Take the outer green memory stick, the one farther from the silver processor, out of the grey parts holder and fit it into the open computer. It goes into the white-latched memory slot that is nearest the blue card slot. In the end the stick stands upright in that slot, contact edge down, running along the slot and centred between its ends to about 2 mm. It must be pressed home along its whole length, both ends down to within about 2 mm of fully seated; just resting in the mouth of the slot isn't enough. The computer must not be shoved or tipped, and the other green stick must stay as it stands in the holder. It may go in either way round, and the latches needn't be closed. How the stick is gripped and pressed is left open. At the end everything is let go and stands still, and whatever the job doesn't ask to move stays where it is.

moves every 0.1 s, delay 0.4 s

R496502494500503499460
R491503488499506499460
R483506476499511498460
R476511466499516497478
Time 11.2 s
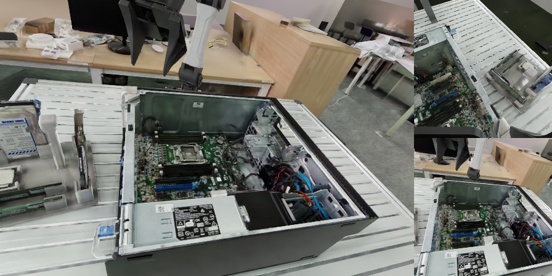C538 R477553367477567430405499531073

R478511470499515497500
R476512470498517497500
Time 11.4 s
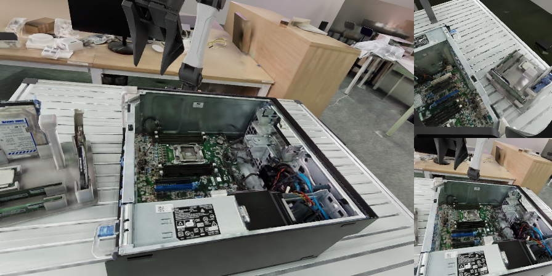C538 R477553367476567429405499531050

R475509469497518497500
R474507467497518497500
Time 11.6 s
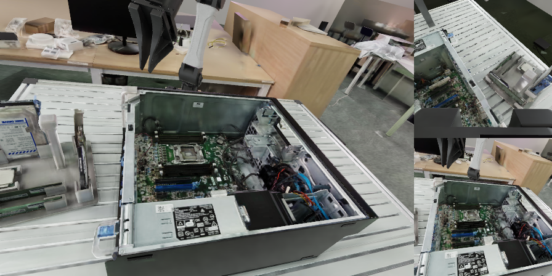C538 R475553363474567430406500535017

R472509464497520497500
R471512466498521496500
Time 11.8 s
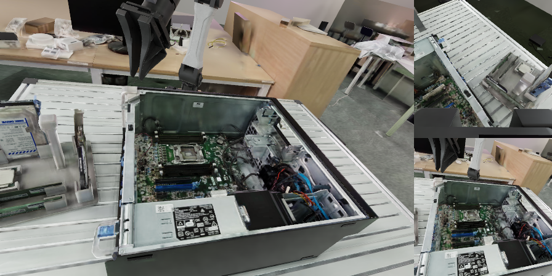C538 R472556358470567432409502541017

R472513469498520496500
R472514468498520496500
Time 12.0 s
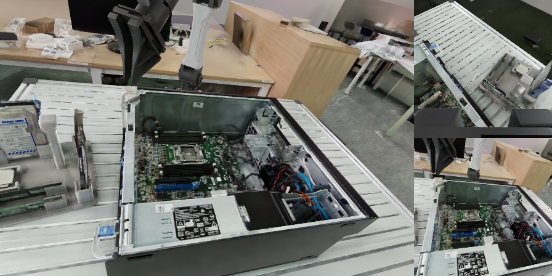C538 R469556354466567434412503548016

R471515468498521496500
R473514470499520496500
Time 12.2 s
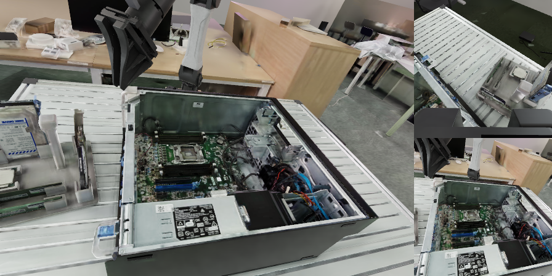C538 R465557347460566437418506557016

R473517471500520496500
R473520473501521495500
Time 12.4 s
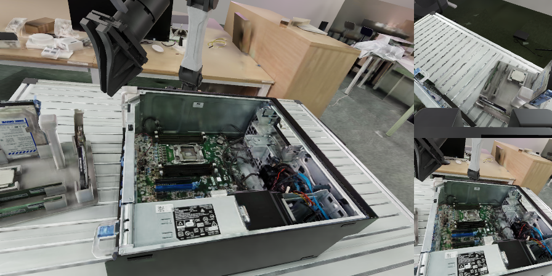C538 R462558342457566439422507562016

R475522477502520495500
R475531480504518495500
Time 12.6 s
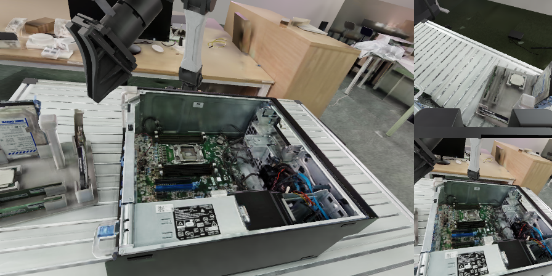C538 R458559336453565441428510569016

R475538484505517495500
R476540486506516495500
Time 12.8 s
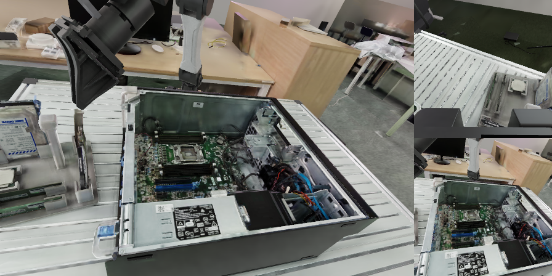C538 R454559330448564443434513574016

R477547489507513496500
R479551492508510497500
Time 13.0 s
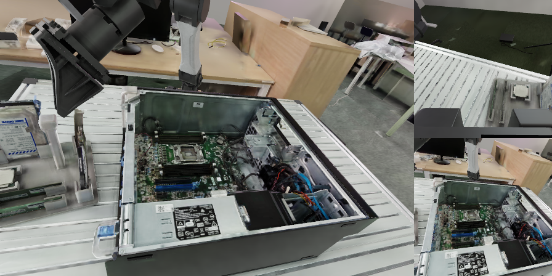C538 R450560324445563446441516579016

R484547498508508497500
R484549498507506498500
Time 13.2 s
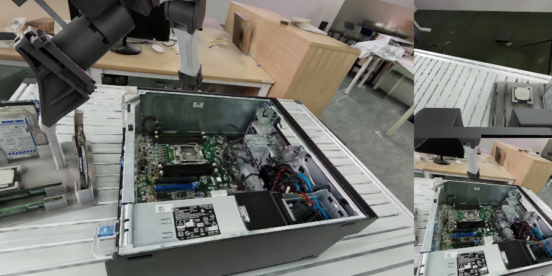C538 R446563320442564450447518583016

R484551497507504499500
R485544497506503500500
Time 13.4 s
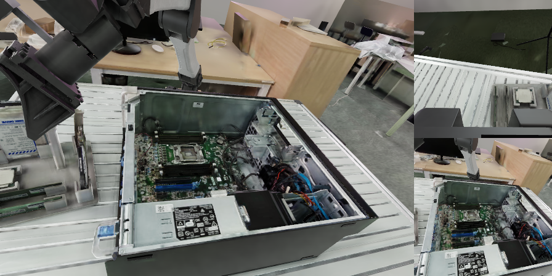C538 R443567316440565453452518586016

R485547496505502500500
R487546497505501500500
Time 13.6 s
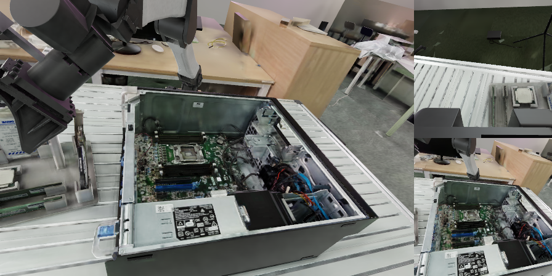C538 R440573315439567457455516588016

R488544497505501500500
R489543498506501500500
